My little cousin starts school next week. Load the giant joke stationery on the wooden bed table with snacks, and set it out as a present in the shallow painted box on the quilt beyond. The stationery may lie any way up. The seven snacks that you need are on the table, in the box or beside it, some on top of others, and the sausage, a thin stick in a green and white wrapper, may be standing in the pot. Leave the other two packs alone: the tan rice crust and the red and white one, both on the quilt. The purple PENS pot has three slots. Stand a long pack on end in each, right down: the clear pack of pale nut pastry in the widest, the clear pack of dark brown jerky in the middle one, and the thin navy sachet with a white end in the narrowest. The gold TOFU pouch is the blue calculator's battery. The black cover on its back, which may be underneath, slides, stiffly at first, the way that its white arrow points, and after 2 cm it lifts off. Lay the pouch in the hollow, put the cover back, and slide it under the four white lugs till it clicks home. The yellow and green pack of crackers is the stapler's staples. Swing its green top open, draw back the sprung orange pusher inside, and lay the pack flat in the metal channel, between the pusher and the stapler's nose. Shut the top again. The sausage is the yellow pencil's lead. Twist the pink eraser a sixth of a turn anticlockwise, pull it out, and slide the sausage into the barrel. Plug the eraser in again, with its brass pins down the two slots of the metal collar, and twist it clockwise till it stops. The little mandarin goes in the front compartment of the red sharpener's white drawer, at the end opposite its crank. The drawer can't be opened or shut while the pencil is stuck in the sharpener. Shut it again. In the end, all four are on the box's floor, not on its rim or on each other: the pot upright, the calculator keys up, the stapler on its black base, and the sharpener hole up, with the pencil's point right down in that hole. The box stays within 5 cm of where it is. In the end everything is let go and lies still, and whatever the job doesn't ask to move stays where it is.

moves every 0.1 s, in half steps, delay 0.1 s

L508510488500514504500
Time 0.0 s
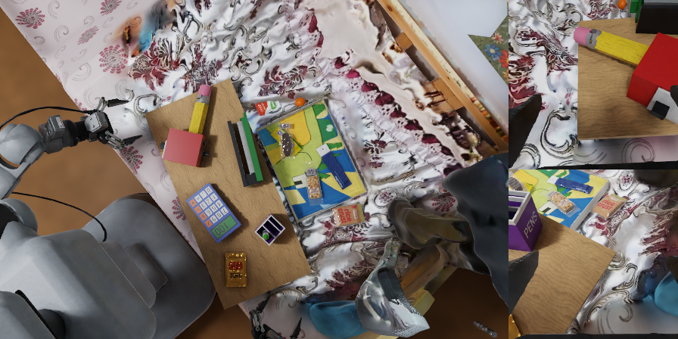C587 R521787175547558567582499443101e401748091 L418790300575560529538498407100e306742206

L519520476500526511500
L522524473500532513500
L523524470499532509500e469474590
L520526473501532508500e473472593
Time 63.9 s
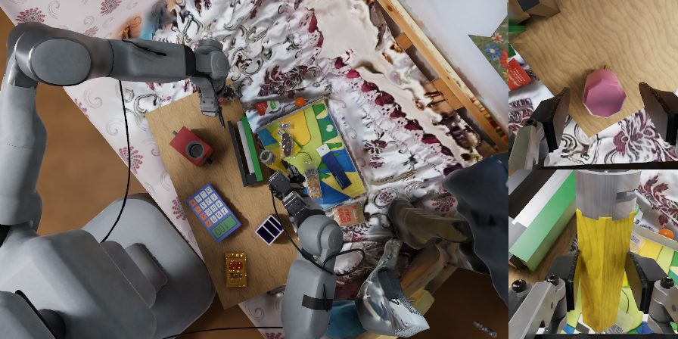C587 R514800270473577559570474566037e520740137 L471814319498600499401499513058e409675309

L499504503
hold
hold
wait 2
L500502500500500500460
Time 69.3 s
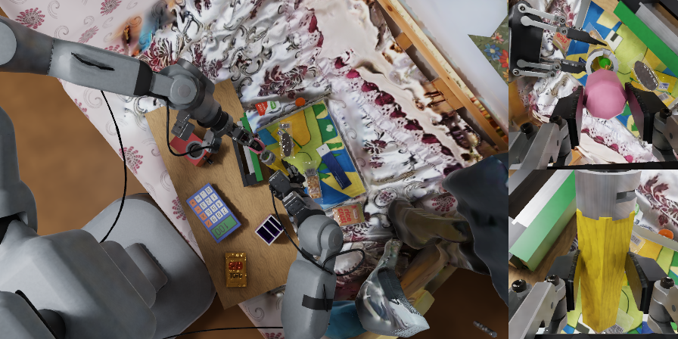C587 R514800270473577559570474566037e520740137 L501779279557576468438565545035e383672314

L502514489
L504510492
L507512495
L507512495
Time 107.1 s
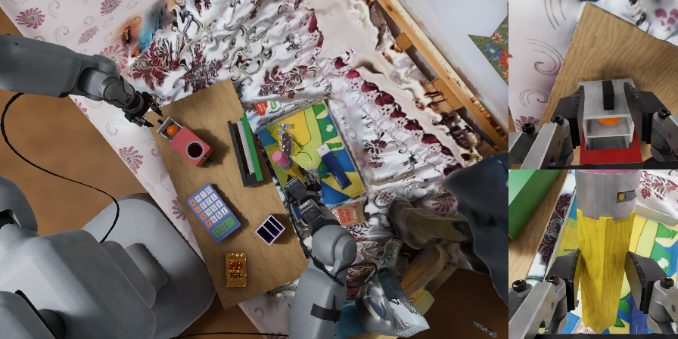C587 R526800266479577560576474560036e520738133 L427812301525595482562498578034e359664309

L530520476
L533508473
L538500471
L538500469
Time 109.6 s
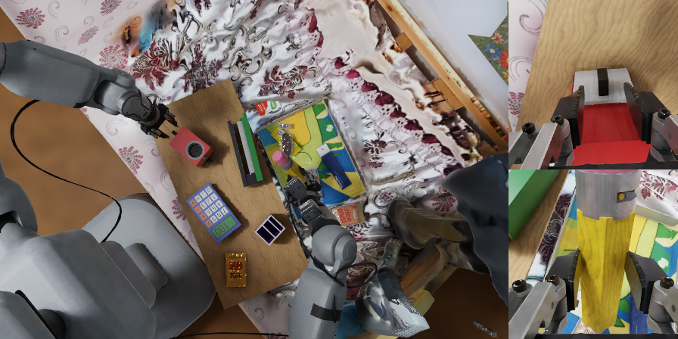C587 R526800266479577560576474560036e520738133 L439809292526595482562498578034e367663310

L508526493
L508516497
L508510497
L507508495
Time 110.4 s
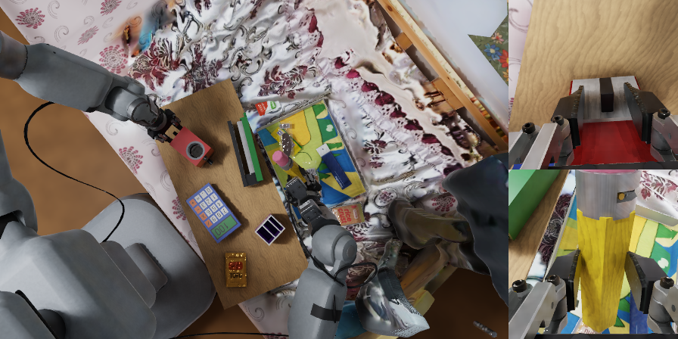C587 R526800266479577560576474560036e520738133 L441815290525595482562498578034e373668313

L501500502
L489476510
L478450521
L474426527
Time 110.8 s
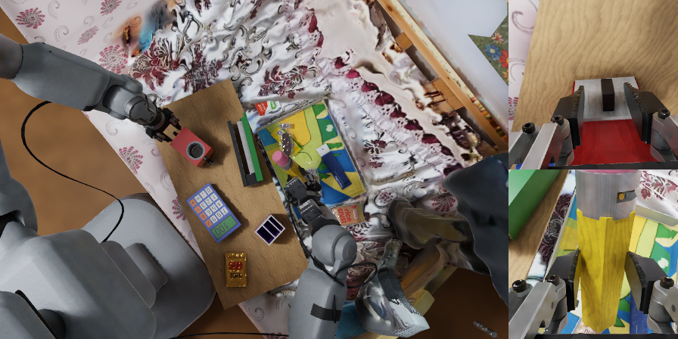C587 R526800266479577560576474560036e520738133 L439812291525595482563499578034e370666312

L472414527
L485446518
L499482509
hold
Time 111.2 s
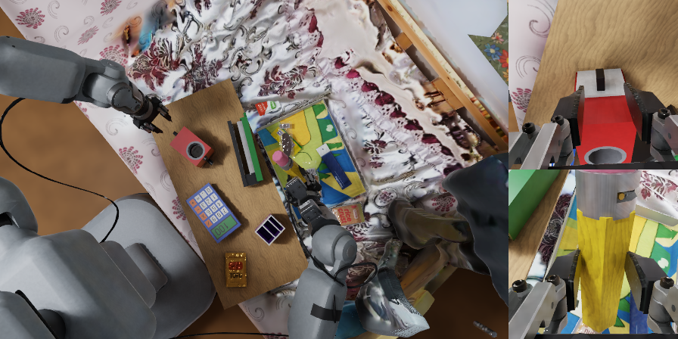C587 R526800266479577560576474560036e520738133 L436800296525595482562498578034e359658307

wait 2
R475460507503500508490
R452420514506498515490
R435400520507496514490
R433406520507498512490
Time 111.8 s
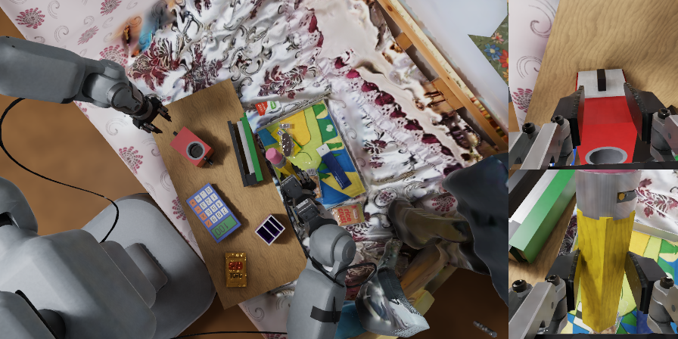C587 R519791268473574561577479560036e520738133 L435800295525595482562498578034e359658306

R418416522507496512490
R413422524506496511490
R405428526506496511490
R403432527507496512490
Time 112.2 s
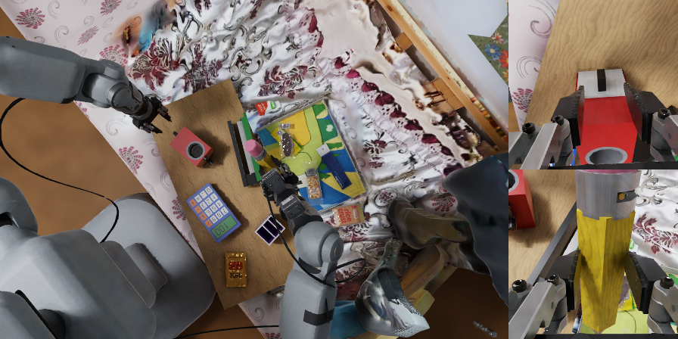C587 R503775272465569563578484560036e521738135 L435800295525595482562498578034e359658306

R415446523504496511490
R426462519503496509490
R434468518503498508490
R457478510
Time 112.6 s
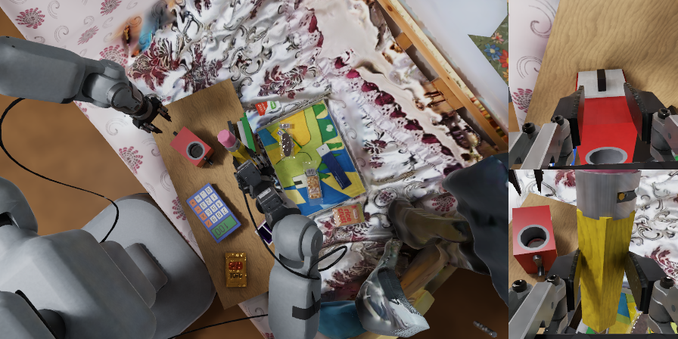C587 R485765277459564564578489561036e520740140 L435800295525595482562498578034e359658306

R453480511504498505490e505492509
R444478514503498509490e509486512
R430478513501496508490
R455486510
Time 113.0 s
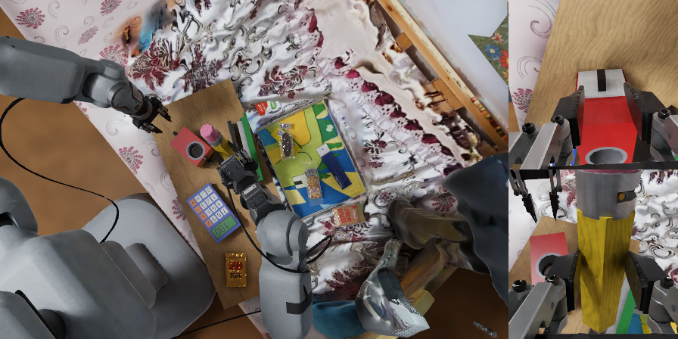C587 R476761279455561565578492562036e521739143 L435800295525595482562498578034e359658306

R452492509502496506490
R442494515503496509490
R428494514502496512490e500504523
R450496508501498508490e507488514
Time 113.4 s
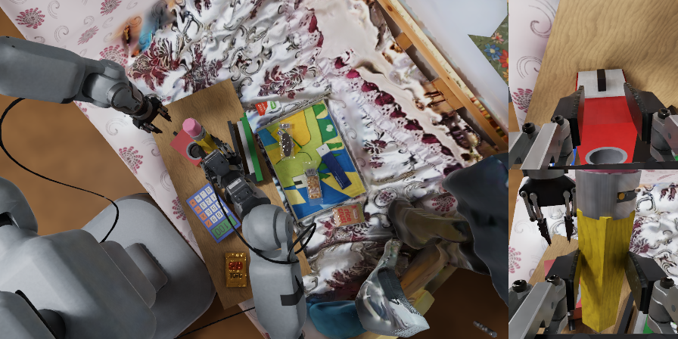C587 R465758282450557566578495563036e521739146 L435800295525595482562498578034e359658306

R462508508502496506490
R467514508502496506490
R468520505501498508490
R474516505500498506490e510482503
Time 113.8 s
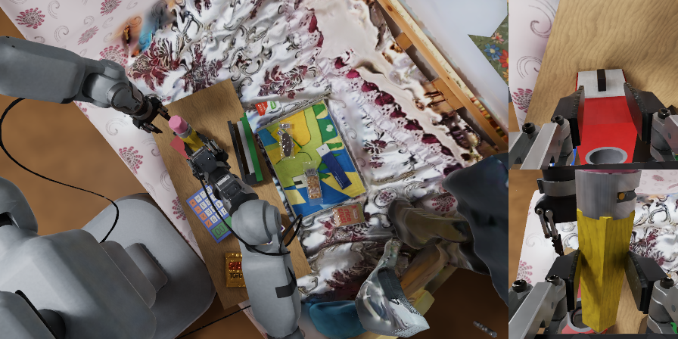C587 R457759284446553565577498564036e522739149 L435800295525595482562498578034e359658306

R478512504500498506490e516468503
R491510503
R494512502
R490508502501500502490
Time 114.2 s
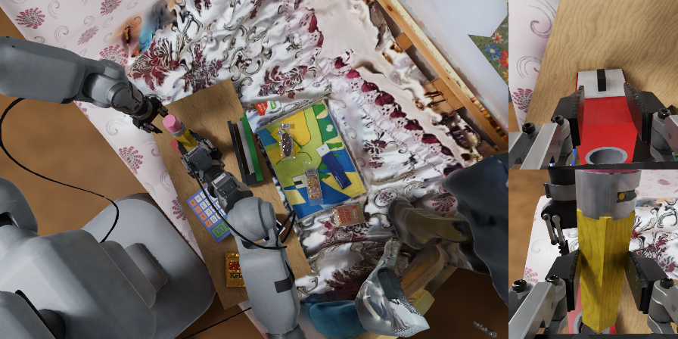C587 R453761285444551565576501565036e523736150 L435800295525595482562498578034e359658306

R486506503e510476503
R485508501501498504490e514470503
R496508500
R502508499
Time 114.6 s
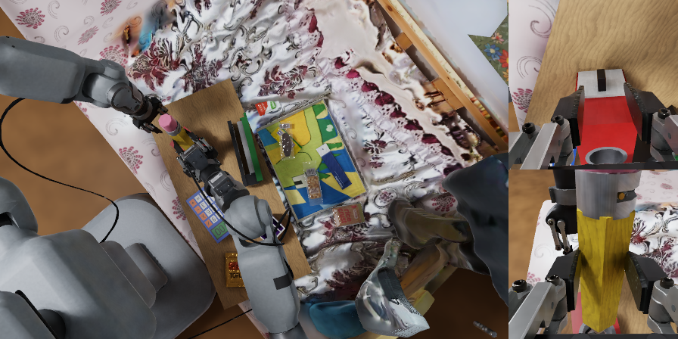C587 R450763286442549565575502566036e524733151 L435800295525595482562498578034e359658306

hold
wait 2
R501516497503504501490
R502530495504506500490
R498538488
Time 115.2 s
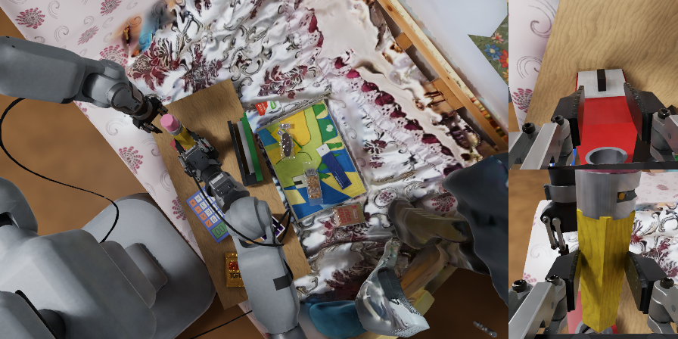C587 R451764286444548567577500564036e524734150 L435800295525595482562498578034e359658306

R495522491e504492492
R500516494e507486495
R505516496
R505516496
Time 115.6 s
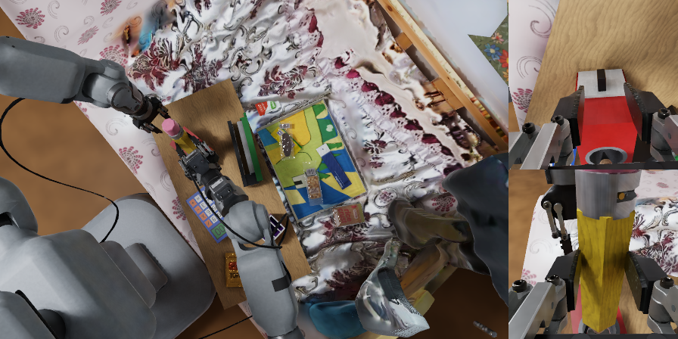C587 R451769285444548568577500564036e524734148 L435800295525595482562498578034e359658306

R503514497
R500516496
R502516495
R502516495e505490496
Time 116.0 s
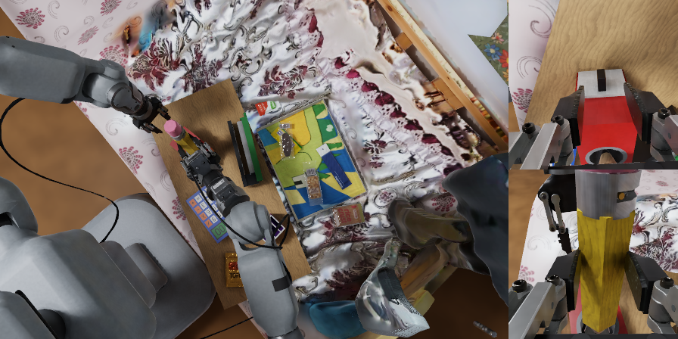C587 R451771284444548568577500564036e524734147 L435800295525595482562498578034e359658306

R501510497e506488498
R502504499
hold
hold
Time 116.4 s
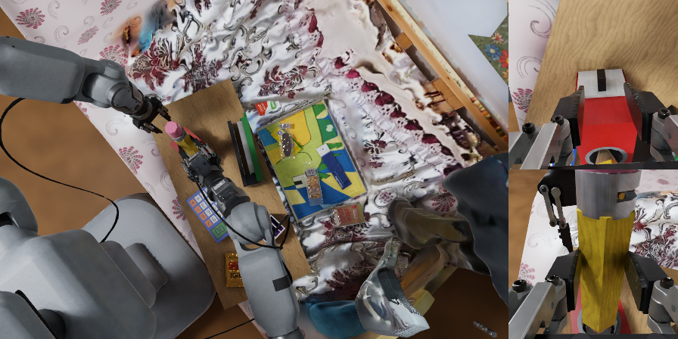C587 R451773284444548567577500564036e524733147 L435800295525595482562498578034e359658306

hold
R503510497502502499490
R506518493500504500490
R500524494
R495518498
R494516502
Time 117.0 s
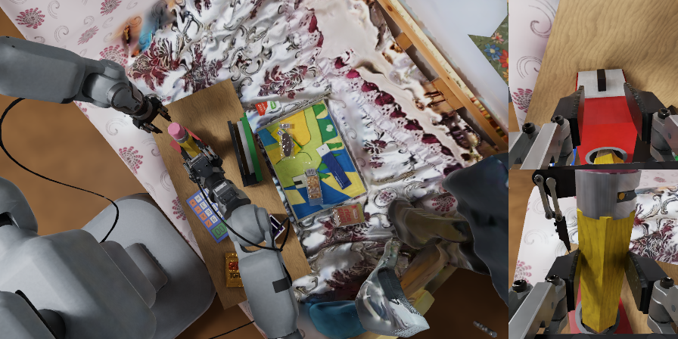C587 R453776283445548569578500562036e524734145 L435800295525595482562498578034e359658306

R491514505
R494512502503500503490
R497510499508500504490
R503514490509500507490
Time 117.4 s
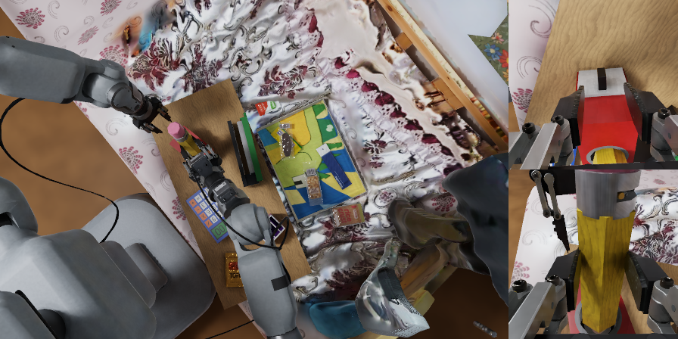C587 R452777284445546570578499562036e523735145 L435800295525595482562498578034e359658306

R506512487510500509490
R506514487510500509490
R506510487510500509490
R503510490505500507490
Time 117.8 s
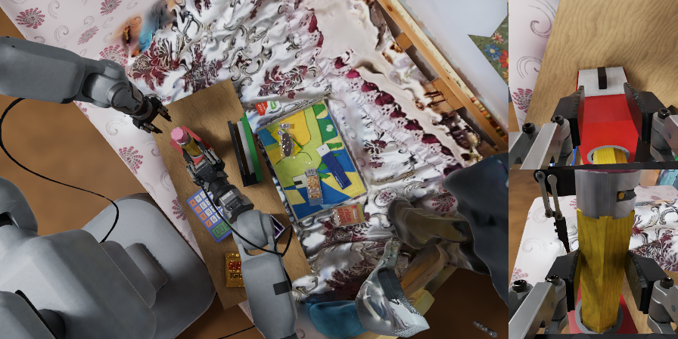C587 R453778282442536573578499562036e522738141 L435800295525595482562498578034e359658306

R505510492506500504490
R505508490509500507490
R505510492505500507490
R502508495
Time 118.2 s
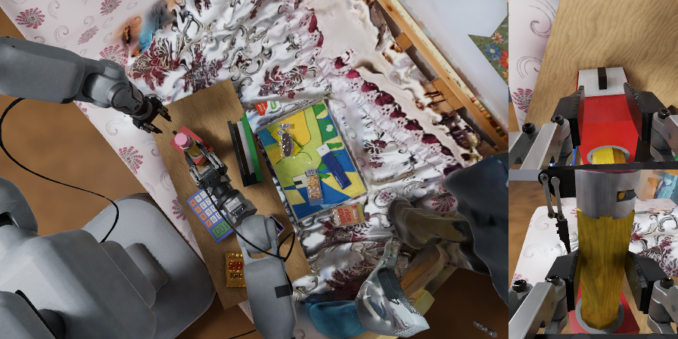C587 R454779281441529575578499562036e520739138 L435800295525595482562498578034e359658306

hold
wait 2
R499508498503500501490
R501514497
R501516497
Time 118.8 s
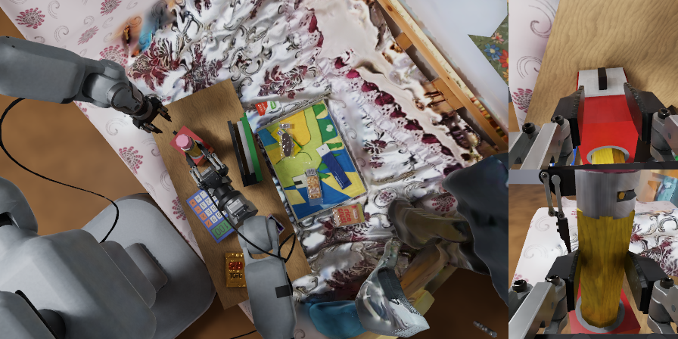C587 R454780280440528575578499562036e520740137 L435800295525595482562498578034e359658306

R499514498501500502490
R499516496
R499518496503500501490
R499512498
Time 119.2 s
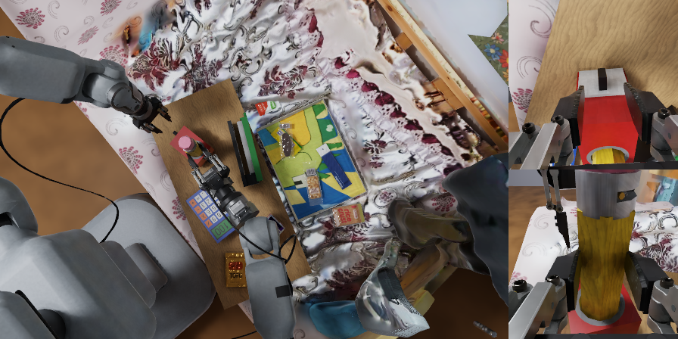C587 R455783280440526576578499562036e519741137 L435800295525595482562498578034e359658306

R497508499
R496502501
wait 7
R499498498500500500521
R499498498500500500521
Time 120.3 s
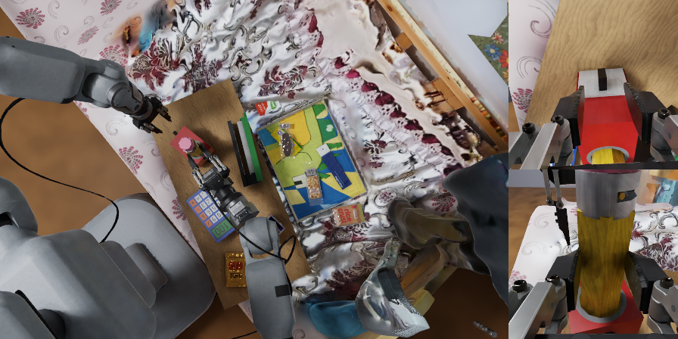C587 R455784280440526576578499562037e519742137 L435800295525595482562498578034e359658306

R499498498500500500518
R502500499500500500506
hold
hold
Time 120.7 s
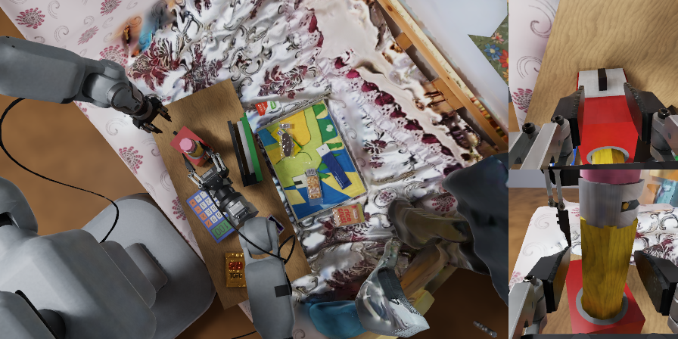C587 R454784280440526576578499562055e519742137 L435800295525595482562498578034e359658306

hold
hold
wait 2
R521494477500500500526
R537486455498502501526
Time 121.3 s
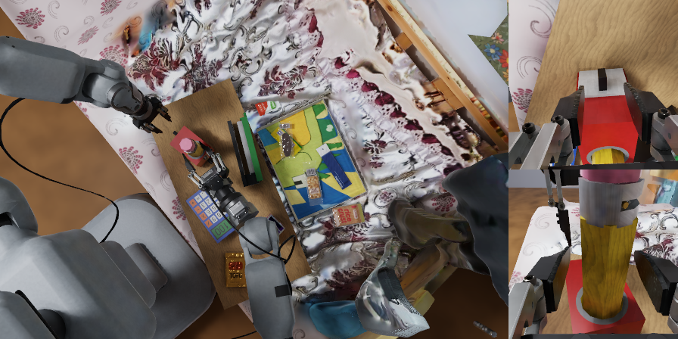C587 R455784279440525576578499563059e519741136 L435800295525595482562498578034e359658306

R538486458500502500518
R529484457493510498505
R533486451482520498500
R527486447480524499500e486470422
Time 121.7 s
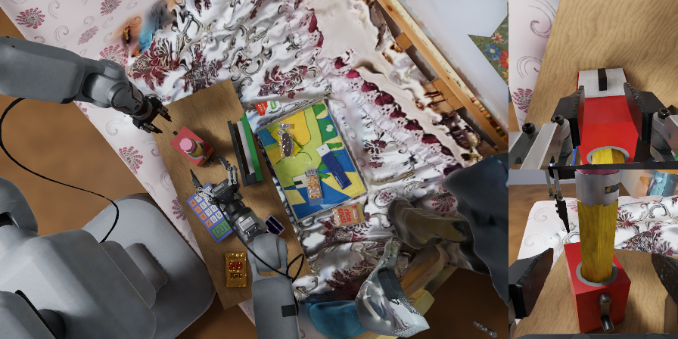C587 R464782270445530578582502557081e519736125 L435800295525595482562498578034e359658306

R519488454480526499500e481476430
R517494449479528501500
R519494446480528499500
R522500445480528499500
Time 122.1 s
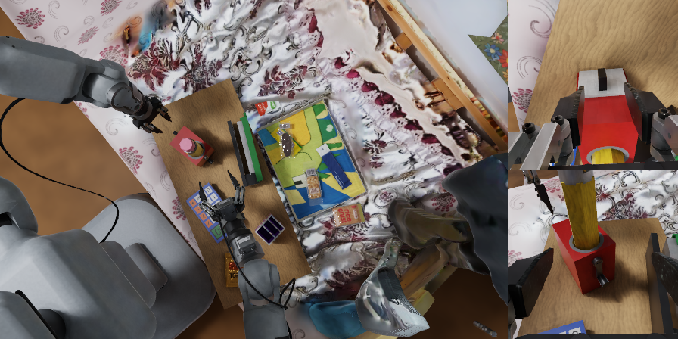C587 R471782259463543582592509537081e516729110 L435800295525595482562498578034e359658306

R522502443483528500500
R525506442483530500500
R525508440483532500500
R525510440485532499500
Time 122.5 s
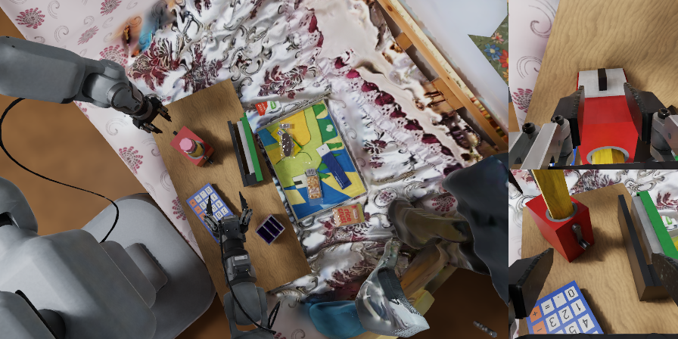C587 R479783248483555582599512513081e511721099 L435800295525595482562498578034e359658306

R524514438485532499500e472476459
R510508462492518501500e482490475
R508508465492518501500
R529516451489530498500
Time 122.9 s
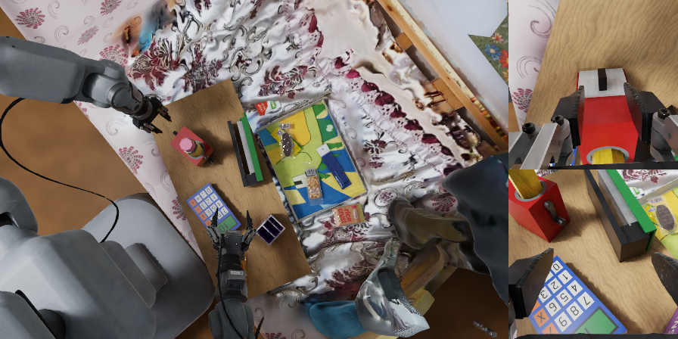C587 R484786238500562578599511492081e507716092 L435800295525595482562498578034e359658306

R512508464494518500500
R508512463494518500500
R527520452490530497500
R522526443489534500500
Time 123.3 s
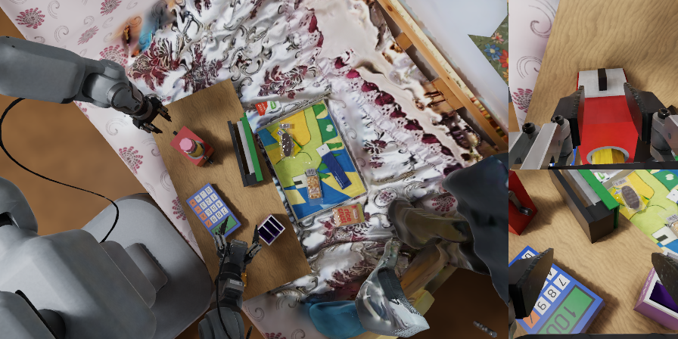C587 R491788229516566573596508473081e505713090 L435800295525595482562498578034e359658306

R519524446491532499500
R505516468494518500500
R504514475496516501500
R512514474497520499500
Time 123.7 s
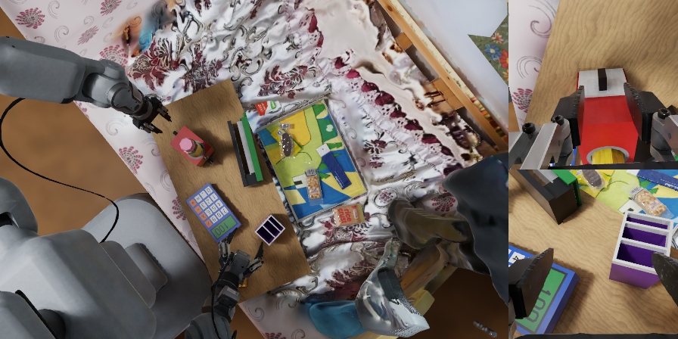C587 R496792220531570565588505453081e504714089 L435800295525595482562498578034e359658306

R507518474497520499500
R501512485497512499500
R498510488498510501500
R500508489499510498500
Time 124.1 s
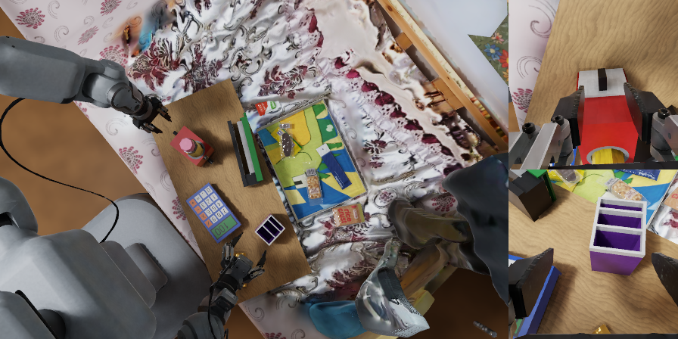C587 R499795215540570559582502442081e504717090 L435800295525595482562498578034e359658306

R498508490497510499500e492526501
R498510490498508501500e492524501
R502506493500508500500
R503506490499508498500
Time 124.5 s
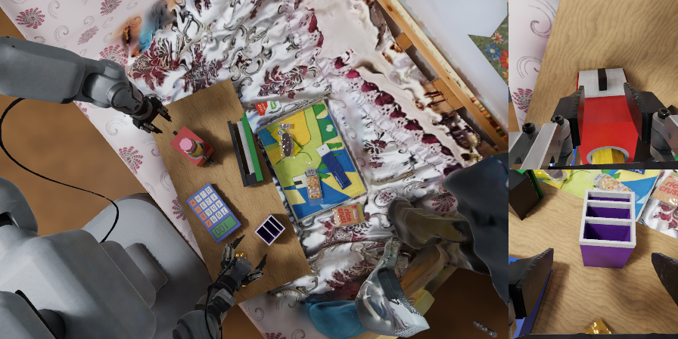C587 R500797213544571555577501437081e504722091 L435800295525595482562498578034e359658306

R502506493500508500500
R500508494498506501500
R499504496
R496502500
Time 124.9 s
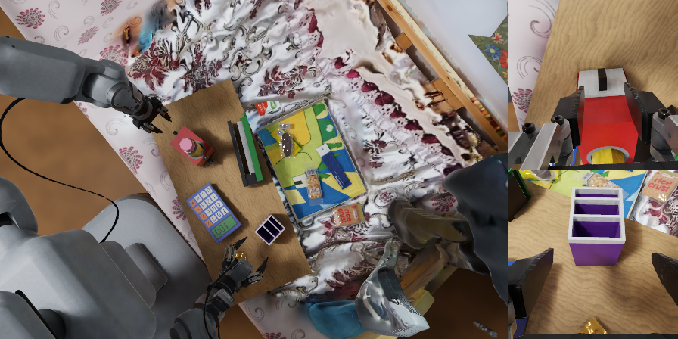C587 R501797212548570552574500433081e503724091 L435800295525595482562498578034e359658306

R496502500
R496502500
R496502500
hold
hold
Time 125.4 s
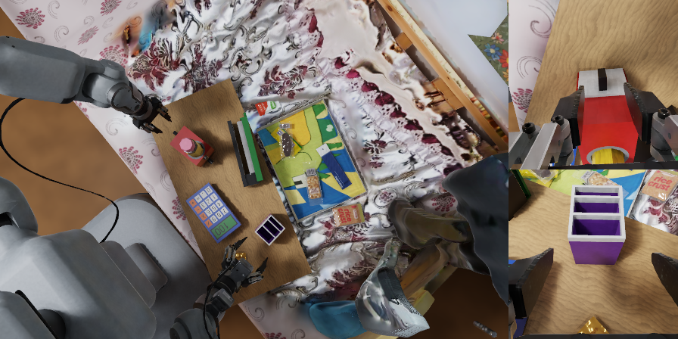C587 R501798211548571552574499433081e503725092 L435800295525595482562498578034e359658306

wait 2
R511520519
R524540536502500499500
R531534531
R530530523
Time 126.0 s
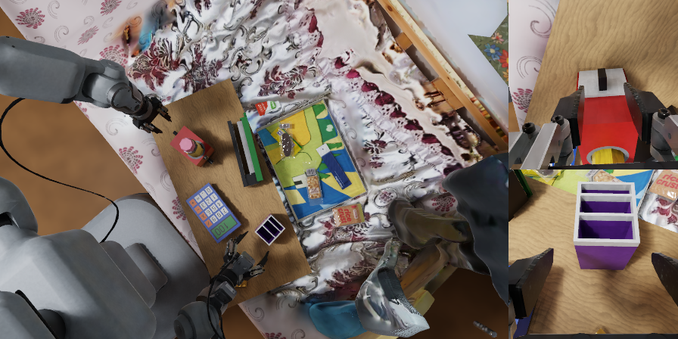C587 R502803216547571553574500433081e504729094 L435800295525595482562498578034e359658306

R528528524
R527528520
R519514512
R515510512
